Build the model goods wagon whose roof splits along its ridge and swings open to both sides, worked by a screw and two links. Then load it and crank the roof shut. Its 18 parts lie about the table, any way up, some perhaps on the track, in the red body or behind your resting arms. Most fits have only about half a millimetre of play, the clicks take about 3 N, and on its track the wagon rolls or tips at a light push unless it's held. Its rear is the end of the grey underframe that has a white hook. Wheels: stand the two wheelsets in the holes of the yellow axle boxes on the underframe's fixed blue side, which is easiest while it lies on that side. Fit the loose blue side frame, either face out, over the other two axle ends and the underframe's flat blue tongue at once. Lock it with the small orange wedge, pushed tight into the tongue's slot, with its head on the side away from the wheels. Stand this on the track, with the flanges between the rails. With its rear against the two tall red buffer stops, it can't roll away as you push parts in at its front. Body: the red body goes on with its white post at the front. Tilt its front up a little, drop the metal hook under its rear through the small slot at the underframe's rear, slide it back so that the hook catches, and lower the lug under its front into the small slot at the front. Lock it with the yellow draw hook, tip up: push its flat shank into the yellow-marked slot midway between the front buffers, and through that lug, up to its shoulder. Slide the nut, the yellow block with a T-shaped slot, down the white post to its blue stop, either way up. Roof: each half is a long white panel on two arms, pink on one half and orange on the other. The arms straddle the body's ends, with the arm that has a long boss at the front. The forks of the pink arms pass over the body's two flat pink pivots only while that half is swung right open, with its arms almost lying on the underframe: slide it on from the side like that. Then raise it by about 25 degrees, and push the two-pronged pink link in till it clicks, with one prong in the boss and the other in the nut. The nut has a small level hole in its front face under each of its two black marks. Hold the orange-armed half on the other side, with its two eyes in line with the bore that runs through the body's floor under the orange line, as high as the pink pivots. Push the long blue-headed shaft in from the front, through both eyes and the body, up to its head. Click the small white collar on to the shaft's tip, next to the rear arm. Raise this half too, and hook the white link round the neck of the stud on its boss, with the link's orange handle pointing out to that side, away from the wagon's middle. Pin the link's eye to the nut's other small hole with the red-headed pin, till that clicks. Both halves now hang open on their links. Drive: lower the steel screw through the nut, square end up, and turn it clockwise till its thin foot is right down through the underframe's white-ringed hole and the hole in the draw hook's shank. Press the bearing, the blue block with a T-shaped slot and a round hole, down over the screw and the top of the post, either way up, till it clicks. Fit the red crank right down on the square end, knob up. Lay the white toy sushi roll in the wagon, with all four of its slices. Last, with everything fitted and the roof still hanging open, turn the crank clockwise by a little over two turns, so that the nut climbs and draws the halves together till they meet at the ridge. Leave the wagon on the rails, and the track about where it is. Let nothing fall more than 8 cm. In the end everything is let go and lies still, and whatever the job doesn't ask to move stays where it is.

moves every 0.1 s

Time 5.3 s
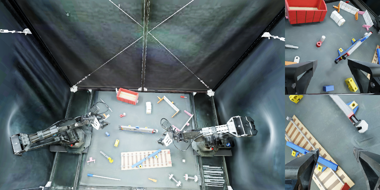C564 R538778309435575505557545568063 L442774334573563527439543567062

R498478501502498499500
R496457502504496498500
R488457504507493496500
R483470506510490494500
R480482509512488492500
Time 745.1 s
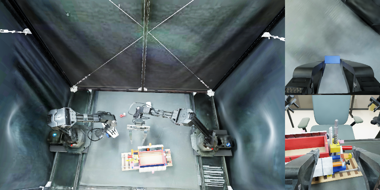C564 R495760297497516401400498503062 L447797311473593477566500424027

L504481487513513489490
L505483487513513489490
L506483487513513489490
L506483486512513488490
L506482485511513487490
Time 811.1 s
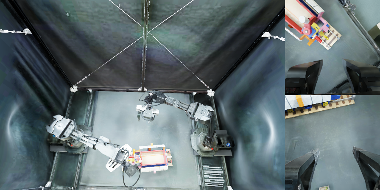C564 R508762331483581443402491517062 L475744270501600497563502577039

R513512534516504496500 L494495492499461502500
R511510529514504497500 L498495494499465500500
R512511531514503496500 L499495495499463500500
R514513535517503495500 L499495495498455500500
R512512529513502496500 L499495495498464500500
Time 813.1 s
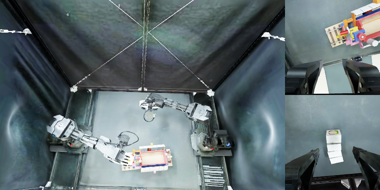C564 R517783358503600502401503510062 L472743266503600500401503516039

R500503502501499499500 L495495498499445500500
R500499503501500500500 L495496499499446500500
R500499502 L495496498499463500500
R499499503 L494496498499461501500
R499499502 L494497498498451501500
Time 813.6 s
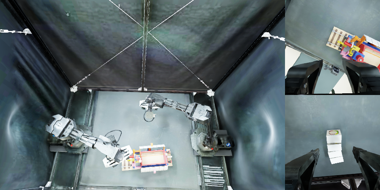C564 R517783358503600502401503510062 L473743265502600502419502442039

R499499502 L494497497499466501500
R499499502 L494496497499487500500
R499499503 L494497497
R499499503 L494496496
R499499503 L495497496
R499499502 L494496496
R499499502 L494497496
R499499503 L495496496
R498500502 L494497497
R499499502 L494497496
R499498503 L494496497
R499499503 L494497496
R499499503 L495496496
R498499502 L494496496
R499499502 L494497497
R499499502 L494496496
R499499503 L494496496
R500512503501500499494 L494496497
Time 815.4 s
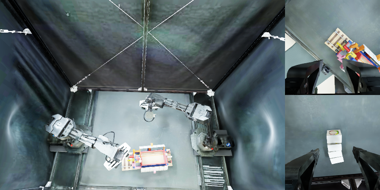C564 R517783358504600502401503510062 L473743265502600502433502426039

R501524502501500499494 L495496496
R502523502 L494496496
R504525500 L495496496
R503525500 L494497496
R504522500 L494497497
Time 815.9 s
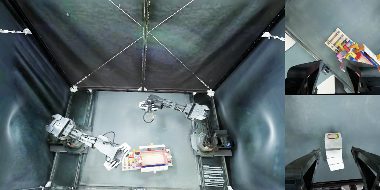C564 R516791359503600503401502510056 L473743265502600502433502426039

R504520500 L494497496
R504519500 L494496496
R504517500 L494497496
R503515499 L495497496
R503514499 L495497497
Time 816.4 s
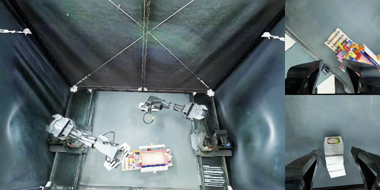C564 R516795359503600503401502510056 L473743265502600502433502426039

R503514498 L495497496
R503512497 L494496496
R503509498 L494496496
R502504499 L494497497
R501501501 L494496496
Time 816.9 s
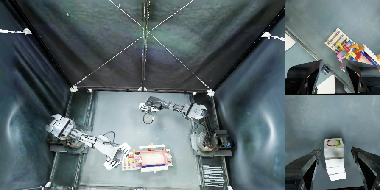C564 R516797359503600503401503511056 L473743265502600502433502426039

R501501500500499499460 L495497496
R500501500501499500460 L494497496
R500502502501499500460 L495497496
R500501501501499499465 L494496496
R501502500500500499466 L494497497
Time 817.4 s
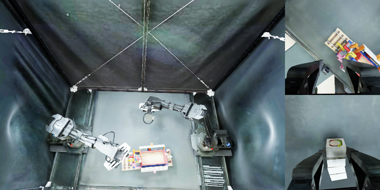C564 R516797359503600503401503511035 L473743265502600502433502426039

R500501500500499499466 L494496497
L494497496
R500502501 L494496496
R499502501 L494497496
R500503501 L494497496
R499502501 L494497496
R500503501 L495496496
R500503501 L495497496
R499502501 L494497496
R499502501 L494497496
R499502501 L494497497
R499502501 L495497497
R499502501 L494497496
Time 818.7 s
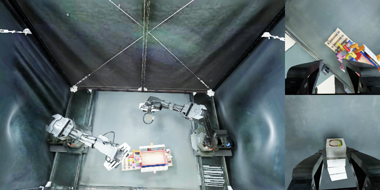C564 R517797359504600503401504511035 L473743265502600502433502426039

L494497496
L494496497
L494497496
L495496497
L495497496
R501488498 L494497496
R500474497 L494497496
R498460488501495501490 L494497496
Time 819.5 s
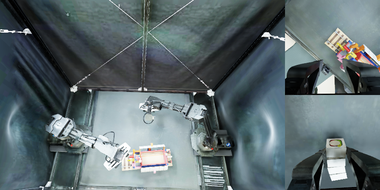C564 R517794358506600502401506509035 L473743265502600502433502426039

R494449480501491502490 L495496496
R490448468501485502490 L495496497
R490451461501480502490 L495497496
R491456458501478502490 L495496496
R492457458501478502490 L494496496
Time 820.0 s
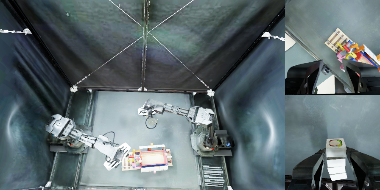C564 R515777342504600504402505483035 L473743265502600502433502426039

R494460459500479502490 L495497496
R495462459500479502490 L494497496
R496466459500479501490 L494496496
R496467459500478501490 L494497496
R497470460501479501490 L495495496
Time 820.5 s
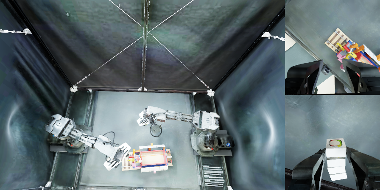C564 R514764324503600505413505451035 L473743265502600502433502426039

R498472462501479502490 L494497496
R499480474500486502490 L494496496
R500482474500486501490 L495497496
R500480470500483501490 L494497496
R500483477500487501490 L494496497
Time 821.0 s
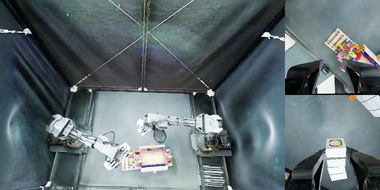C564 R515758311502600505429505430035 L473743265502600502433502426039

R500484473500486501490 L495497496
R501484470500483502490 L494497496
R501484465500480502490 L494497496
R501485460500478501490 L494496496
R502487459500478501490 L494497497
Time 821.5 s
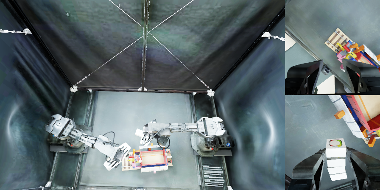C564 R516754297500600506452505412035 L473743265502600502433502426039

R502489461500479501490 L495497497
R503492462500479501490 L495497496
R503494462500478501490 L494497496
R504496462500478501490 L494497496
R504498462500478501490 L495497497
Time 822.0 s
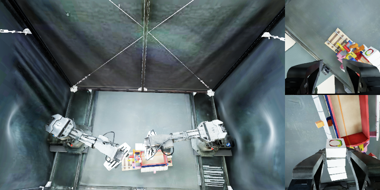C564 R519753280498600505484505401035 L473743265502600502433502426039

R505507463500480500490 L494497496
R506517465500481499490 L494497496
R505517475500486499490 L494497497
R506524483500491498490 L495495496
R506528489500495498490 L494496496
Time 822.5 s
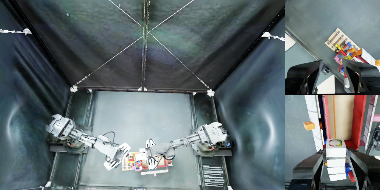C564 R520758271496600505505505400035 L473743265502600502433502426039

R505524495500498498490 L494497496
R505523497 L495497496
R506525497 L495497496
R506525497500498497490 L494497496
R507525496500498496490 L494497496
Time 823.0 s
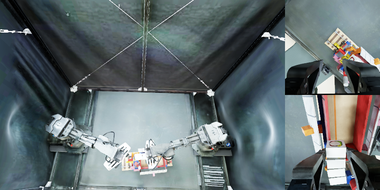C564 R519762272493600505504505400035 L473743265502600502433502426039

R509527493500498495490 L495496496
R510528491500497495490 L494496496
R512530488500497494490 L494496496
R513527485500497494490 L495495496
R515526482499496493490 L494497496
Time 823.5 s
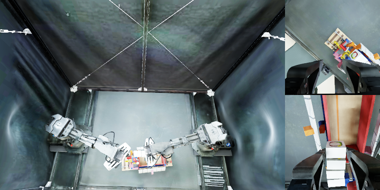C564 R517764275491599507502507400035 L473743265502600502433502426039

R515524480499495492490 L494496497
R514520481499496493490 L494497496
R512516481498496494490 L495495496
R512516481498496494490 L494497496
R512516481498496494490 L494497496
R512517481498496494490 L495496496
R512516482498496494490 L494497497
R512516482498496494490 L495497496
R512516482498496494490 L495497496
R512516481498496494490 L494496496
R512516481498496494490 L494495496
R512516481498496494490 L495496496
R512516481498496494490 L495497496
R512516481498496494490 L495497496
R513517481498496494490 L494496496
R513517481498496494490 L494497496
R512516482498496494490 L495497497
R512517481498496494490 L495497496
R500500500500500500490 L494497496
L494496497
R502503498 L494497497
R501503499 L494497496
R502498500 L495497496
R502494500 L494497496
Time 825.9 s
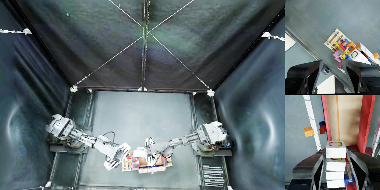C564 R518765275492599507502507400035 L473743265502600502433502426039

R503489501 L494497496
R503487501 L494496496
R508487502 L494497496
R513486502 L494497496
R519490501 L495496496
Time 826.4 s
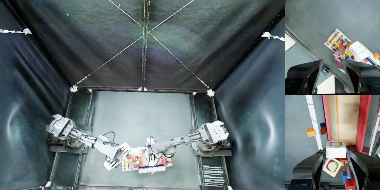C564 R520761276492600506502506400035 L473743265502600502433502426039

R522494501 L494497496
R524497497 L494497496
R524497493499500500490 L495497497
R517498494 L494497496
R516500494500500498490 L494497496
